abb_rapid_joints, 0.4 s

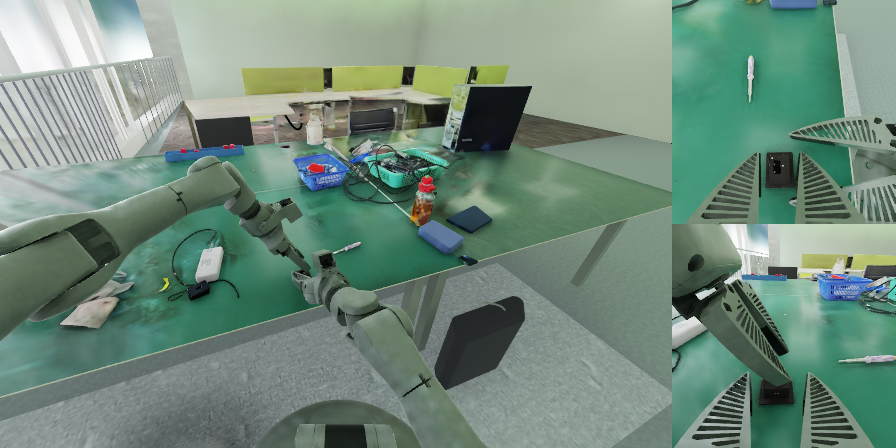R joints -69 4 -28 -101 -2 -39 -2, 482 110 55, 81 40 -42, 44 -90 0, 69. L joints 11 39 59 -75 -17 48 -57, 509 123 69, 22 -44 -87, -90 -44 0, 47. Base. Camera -117 25 608, 84 0 -54, 0 -100 1
T_ROB_R: MoveAbsJ [-69.1,4.2,-28.3,-100.7,-2.2,-38.5,-1.9], vmax, fine, tool0;
T_ROB_R: g_MoveTo 68.6;
T_ROB_L: MoveAbsJ [11.4,38.7,58.6,-75.1,-16.8,47.6,-57.4], vmax, fine, tool0;
T_ROB_L: g_MoveTo 46.6;
Set_base [0.0,0.0,0.0];

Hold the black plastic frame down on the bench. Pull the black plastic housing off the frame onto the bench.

T_ROB_R: MoveAbsJ [-68.6,4.2,-28.3,-99.2,-2.2,-37.4,-1.9], vmax, fine, tool0;
T_ROB_R: g_MoveTo 68.4;
T_ROB_L: MoveAbsJ [11.4,38.4,58.6,-74.8,-16.6,47.7,-57.5], vmax, fine, tool0;
T_ROB_L: g_MoveTo 46.3;
